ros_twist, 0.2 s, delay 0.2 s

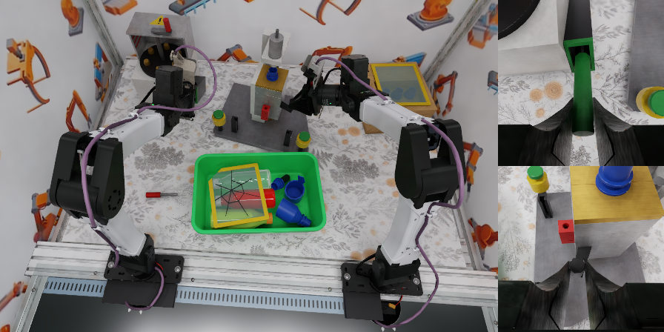R 462 -71 151, 31 88 -36, 94 -34 0, 17. L 460 246 126, 82 -4 -57, -12 -99 -9, 20. Camera -131 35 850, 47 1 -88, 5 -100 1

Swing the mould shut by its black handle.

right_twist: {linear: {x: 0.000, y: 0.000, z: 0.000}, angular: {x: 0.00, y: 0.00, z: 0.00}}
right_gripper: {position: 0.002}
left_twist: {linear: {x: 0.000, y: 0.000, z: 0.002}, angular: {x: 0.00, y: 0.00, z: 0.00}}
left_gripper: {position: 0.004}
